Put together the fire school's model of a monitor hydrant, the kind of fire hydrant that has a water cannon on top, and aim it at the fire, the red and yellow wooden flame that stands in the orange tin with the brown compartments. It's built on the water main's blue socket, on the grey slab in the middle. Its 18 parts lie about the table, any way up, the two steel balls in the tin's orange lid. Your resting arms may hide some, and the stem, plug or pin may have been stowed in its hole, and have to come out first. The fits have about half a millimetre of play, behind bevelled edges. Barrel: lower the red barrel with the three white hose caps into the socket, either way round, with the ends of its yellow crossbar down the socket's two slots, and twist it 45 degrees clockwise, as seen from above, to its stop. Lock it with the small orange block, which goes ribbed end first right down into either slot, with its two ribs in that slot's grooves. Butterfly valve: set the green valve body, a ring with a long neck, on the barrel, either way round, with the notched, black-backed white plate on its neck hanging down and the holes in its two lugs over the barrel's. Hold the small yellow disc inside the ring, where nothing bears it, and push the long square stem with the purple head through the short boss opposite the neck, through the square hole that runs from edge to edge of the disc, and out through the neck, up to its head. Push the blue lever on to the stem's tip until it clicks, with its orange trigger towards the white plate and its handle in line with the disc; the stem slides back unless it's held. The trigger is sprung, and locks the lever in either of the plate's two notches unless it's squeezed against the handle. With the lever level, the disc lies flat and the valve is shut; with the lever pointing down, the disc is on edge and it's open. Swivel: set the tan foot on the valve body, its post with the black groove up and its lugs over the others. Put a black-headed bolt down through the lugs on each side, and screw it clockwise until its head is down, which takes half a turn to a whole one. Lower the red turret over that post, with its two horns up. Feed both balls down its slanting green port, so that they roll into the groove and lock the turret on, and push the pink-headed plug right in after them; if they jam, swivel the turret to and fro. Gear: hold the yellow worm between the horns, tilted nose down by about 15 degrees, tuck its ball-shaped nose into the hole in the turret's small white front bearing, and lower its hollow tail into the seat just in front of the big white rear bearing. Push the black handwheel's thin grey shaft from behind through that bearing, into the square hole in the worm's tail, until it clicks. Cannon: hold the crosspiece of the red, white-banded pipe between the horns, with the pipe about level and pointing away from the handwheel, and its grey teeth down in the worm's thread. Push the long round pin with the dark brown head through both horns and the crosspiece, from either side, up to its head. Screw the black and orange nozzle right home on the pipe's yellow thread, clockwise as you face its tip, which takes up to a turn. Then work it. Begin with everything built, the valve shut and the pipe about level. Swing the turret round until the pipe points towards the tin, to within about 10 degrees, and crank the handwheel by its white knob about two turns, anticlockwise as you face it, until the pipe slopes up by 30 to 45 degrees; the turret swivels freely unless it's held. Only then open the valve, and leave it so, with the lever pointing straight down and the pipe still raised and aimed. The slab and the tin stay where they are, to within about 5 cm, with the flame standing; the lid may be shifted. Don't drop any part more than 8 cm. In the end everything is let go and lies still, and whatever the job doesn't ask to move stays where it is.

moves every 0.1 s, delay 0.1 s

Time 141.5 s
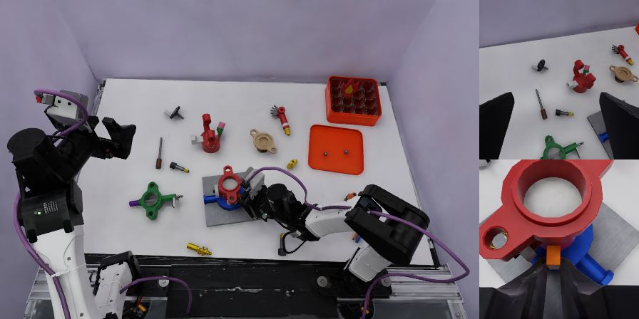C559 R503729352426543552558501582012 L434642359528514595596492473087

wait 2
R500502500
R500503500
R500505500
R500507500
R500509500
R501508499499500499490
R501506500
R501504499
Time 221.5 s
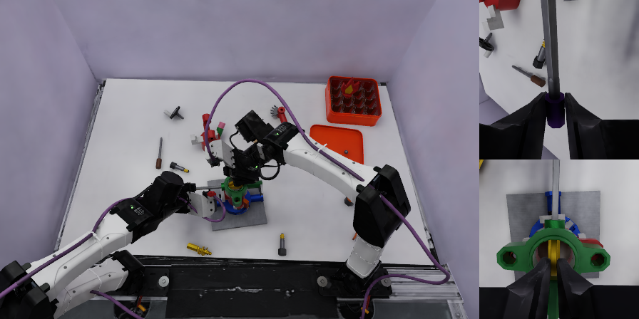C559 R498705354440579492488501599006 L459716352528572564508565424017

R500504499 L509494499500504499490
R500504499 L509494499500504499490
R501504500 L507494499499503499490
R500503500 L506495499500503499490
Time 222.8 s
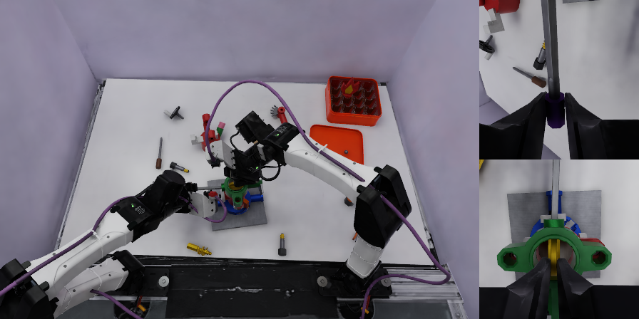C559 R498706354439579492488501599006 L460715352528573563506564423017

R500502501 L504498500
R500502501 L504498501
L503499501
L503499501
L503499501
L503499501
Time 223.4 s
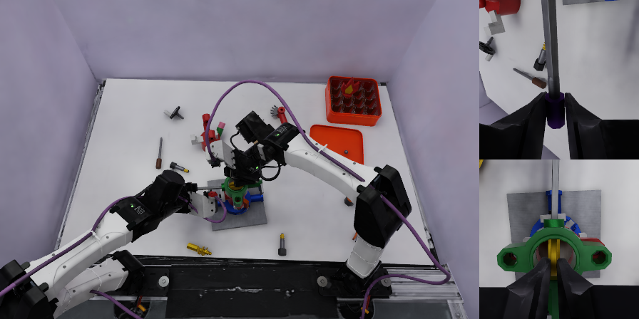C559 R498706354439579492488501599006 L460715352529572563506564423017

L503499501
L503499501
L503499501
L503499501
L503499501
L503499501
L504498501
L505498501501499499490
L507497502
L509496502
L511496502
L512496502
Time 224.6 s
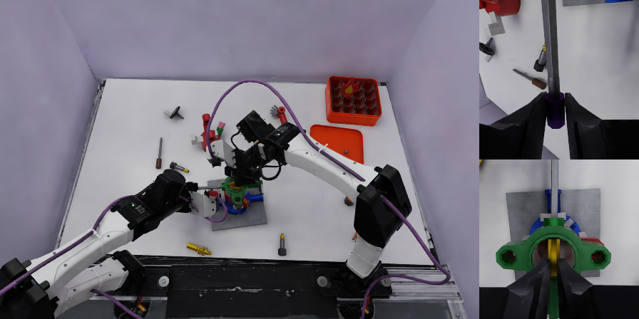C559 R499706354440579492489502599006 L461715352528573562506564423017

R498501499 L514497502
R498501499 L516498502
R498501499 L517498502501501497490
R498501499 L519499501501502496490
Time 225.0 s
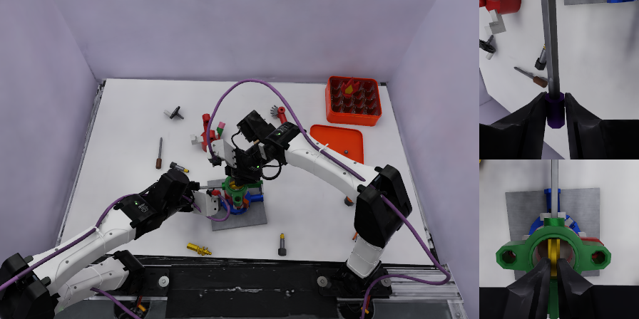C559 R499706355439579492489502599006 L461714352526573563506564423017

R498501499 L520499501501503496490
R497501499 L521500500501503496490
R497501499 L521499500501504495490
R498501499 L520498500501504495490
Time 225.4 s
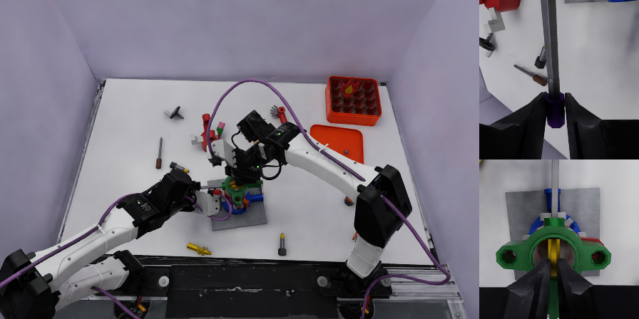C559 R499706355439579492489502599006 L461715352523574563506564423017

R498501499 L521498500501505494490
R498501499 L521498500501505494490
R498501499 L521498500501505494490
R498501499 L521498500501505494490
R498501499 L521498500501505494490
R498501499 L521498500501505494490
R498501499 L521498500501505494490
R498501499 L521498500501505494490
R498501499 L521498500501505494490
R498501499 L521498500501505494490
R498501499 L521498500501505494490
R498501499 L500500500500500500490
R498501499
R497501499
R498501499
R495500500500498504495
R493498501501498508495
R494498501500498511495
R495497501501498513495 L502500500
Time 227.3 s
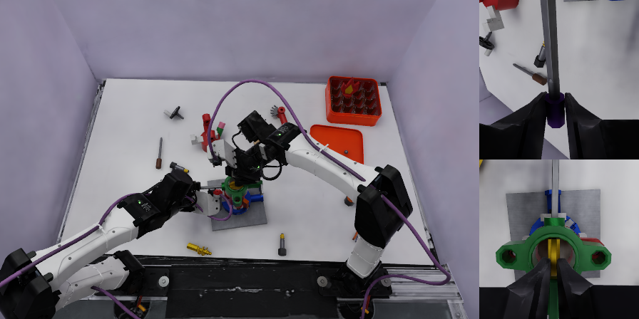C559 R499706355439579492489502599006 L461715352523574563506564423017

R495497501500498513495 L502500500
R496498501500498512495 L502500500
R497498501500499511495 L502500500
R499499500500499510495 L502500500
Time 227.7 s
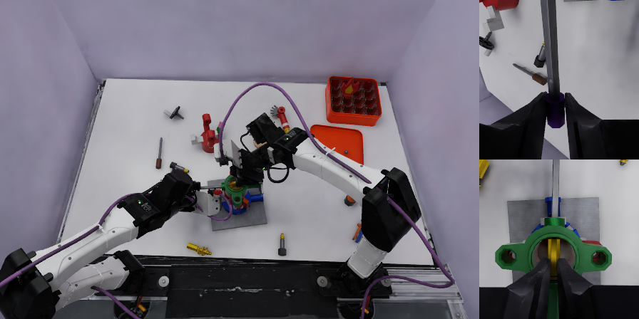C559 R499707354430571491488501599006 L461715352523574563506564423017

R502500500499500507495
R503500500499500505495
R502500500499501503495 L502500500
L504499501
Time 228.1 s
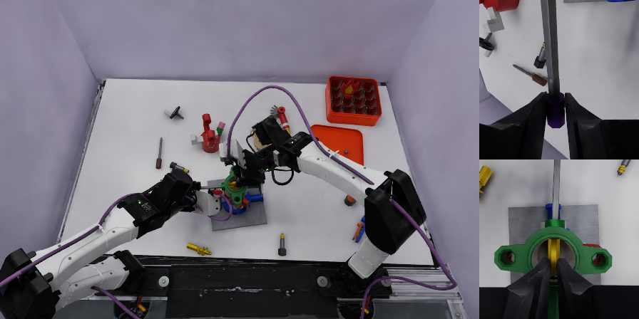C559 R499707354425565490488501599006 L461715352523574563506564423017

L505499501
L507499501
L508498501
L510498501
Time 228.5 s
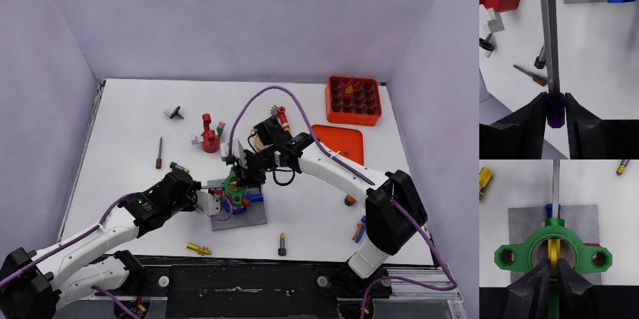C559 R499707355424565491489501599006 L461715353523574563506563423017

L511499501
L511499501
L512499501
L512500501
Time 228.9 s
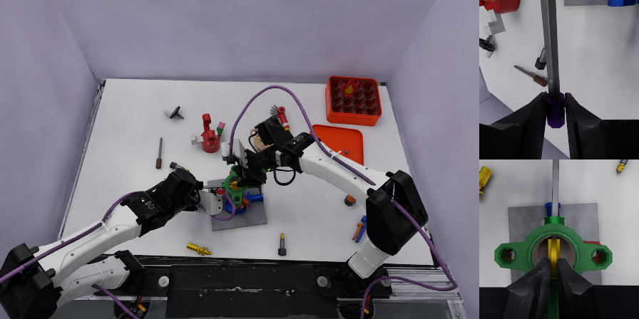C559 R500707355424565491489501599006 L462715353522575563505563423017

L512500501
L512500500
L512499500501501497490
L512499500501502497490
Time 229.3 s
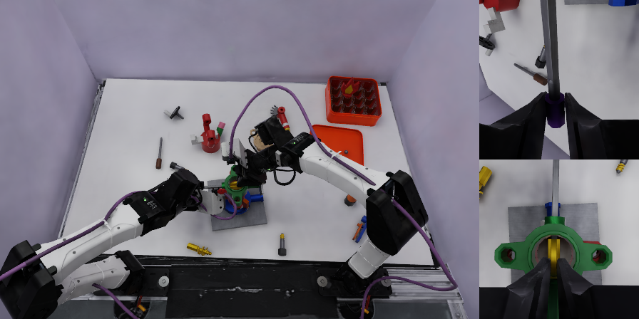C559 R500707355424565491489501599006 L462715353520575563506564423017

L512499500501502497490
L512499500500502497490
L511499500500502497490
L511499500501502497490
L511499500501502497490
L511499500501502497490
L511499500501502497490
L511499500501502497490
L511500500501502497490
R499500499501499500514 L511499500501502497490
R499500499501499500507 L511500500501502497490
R499500499501499500505 L511499501501502497490
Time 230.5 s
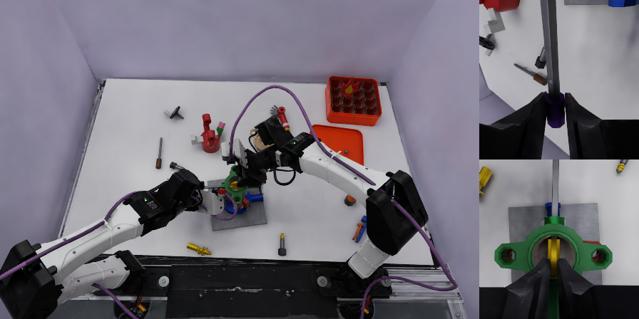C559 R499707355424564491489501599011 L464715353522574563506564423017

R501501498 L502501501
R503501498 L491502502500496503490
R503501499 L486502502500494505490
R503500498 L485502501500494505490
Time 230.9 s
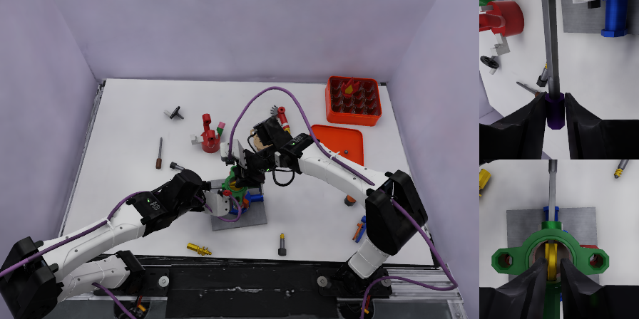C559 R498707355424564491488500599012 L470714353530573562505563423017

R503501498 L485502502500494505490
R503500498 L485501502501494505490
R503500498 L487502502501495505490
R502500499 L491502501501496504490
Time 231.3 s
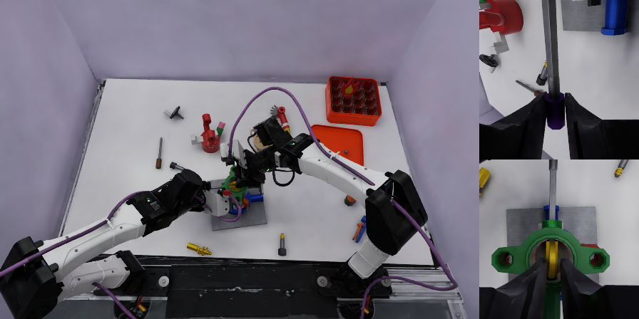C559 R499707355424564491488499599012 L469714352529573562505563423017

R502500499 L493502501500496503490
L495503500500497503490
L495503500500497503490
L495504501500498503490
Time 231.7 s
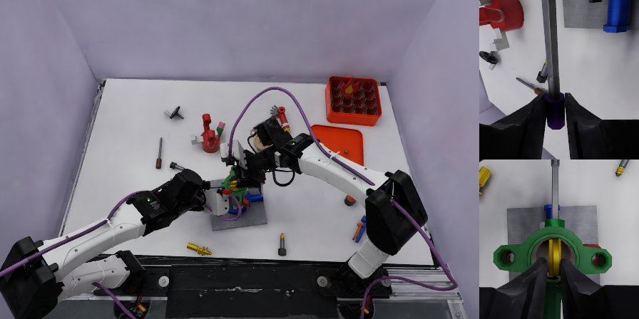C559 R499707355424565491488500599012 L468714353528573562506563423017

L495504501500498503490
L495504501500498503490
L495504501500498503490
L495504501500498503490
L495503500
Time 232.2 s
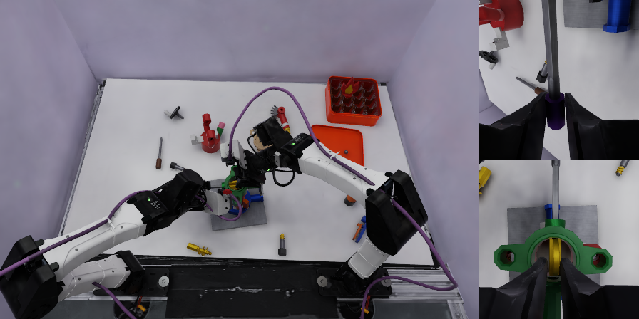C559 R499707355424565491488500599012 L468714353527573562506563423017

L496503500
L496502500
L496502500
L497502499
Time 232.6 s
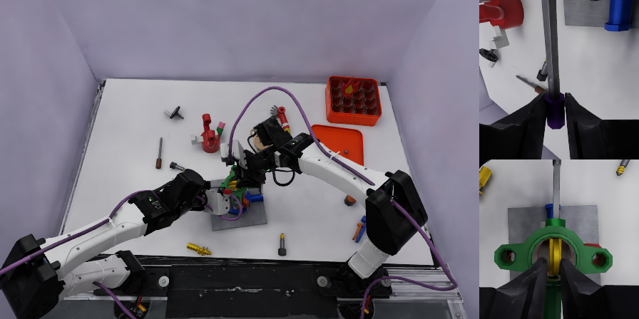C559 R499707355424565491488500599012 L468714353526573563506564423017

L498502499
L499502499
L499502499
L500502499
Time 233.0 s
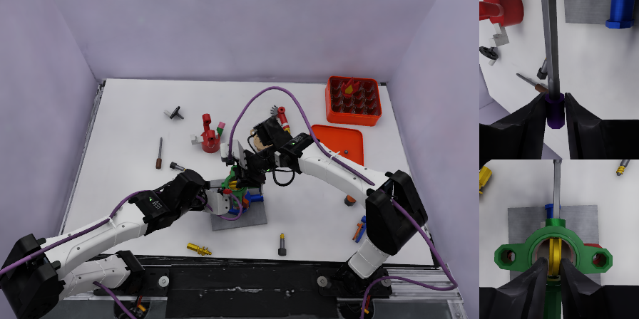C559 R499707354424565491488500599012 L467714353524574563506564423017

L500501498
L500501498
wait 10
R506494496498499499500
R513489492496498498500
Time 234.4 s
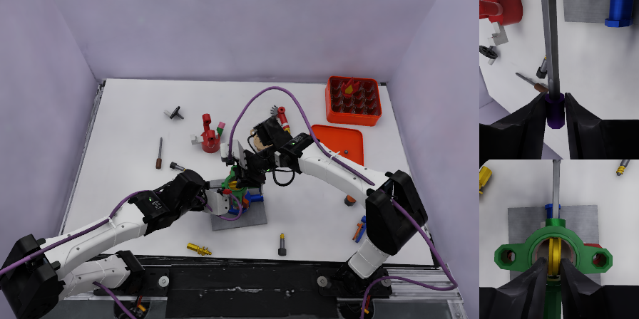C559 R499707354424565491488500599012 L467715353524574563506564423017

R514481497497499499500
R514476503
R516477505493500501500
R518479507489499501500
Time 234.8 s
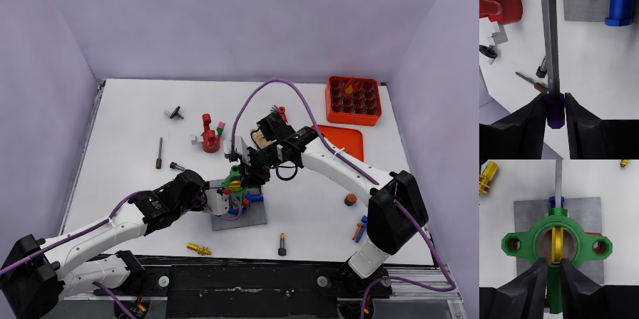C559 R503704355427567488489505599012 L467715353524574563506564423017

R517486509483498502520
R516496509478497502520
R513503501477496502515
R510502494479496504500
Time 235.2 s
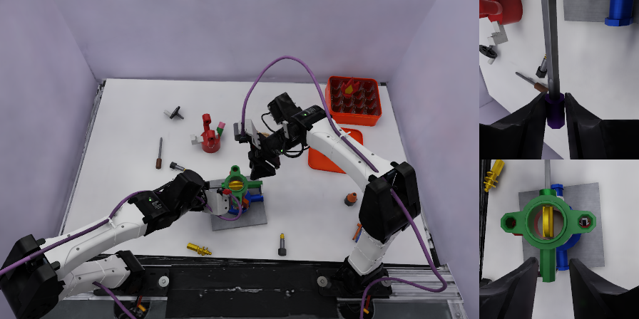C559 R510700360428566480492520598031 L467715353524574563506564423017

R506497489481496506500
R504492491483497507500
R502495499482499509500
R504499507480502509500
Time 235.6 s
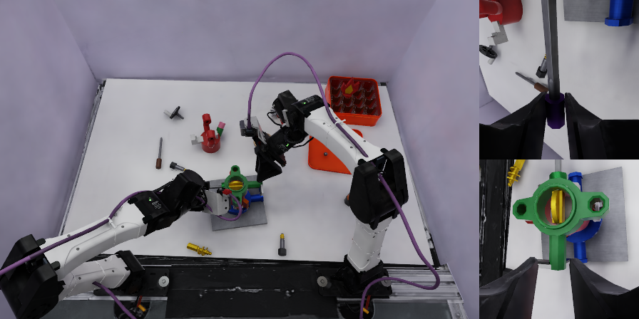C559 R514702359428561467491539592031 L467715353524574563506564423017

R504503510479504510500
R502504510480505510500
R499500505486504510500
R495497505488504510500
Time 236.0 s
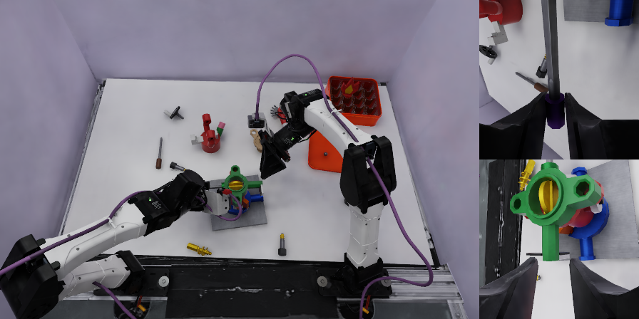C559 R517705362425552459495557582031 L467715353524574563506564423017

R492496505490505510500
R492497506491505509500
R493499503492505508500
R493499500492504507500
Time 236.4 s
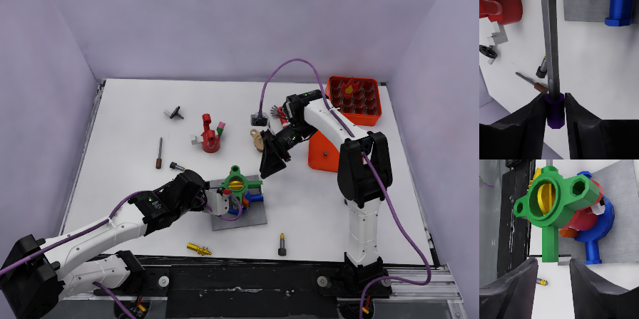C559 R517706362421544457495564576031 L467715353524574563506564423017

R492500496491504506500
R492503495491503506500
R493503496493503505500
R494502500496502505500
